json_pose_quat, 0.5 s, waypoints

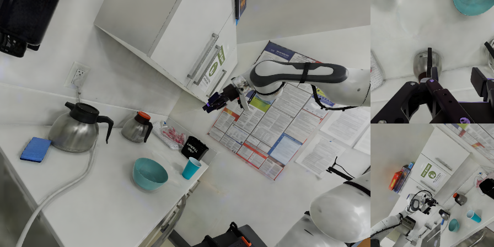R 558 99 433, 39 13 -91, -25 97 3, 50. Camera 54 670 431, 71 -69 -15, -53 -66 53
{"arm": {"position": [0.558, 0.099, 0.433], "rotation": [0.204, -0.123, 0.971, 0.041], "gripper": 0.050}}

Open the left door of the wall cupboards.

{"arm": {"position": [0.611, 0.168, 0.552], "rotation": [0.405, -0.209, 0.885, 0.096]}}
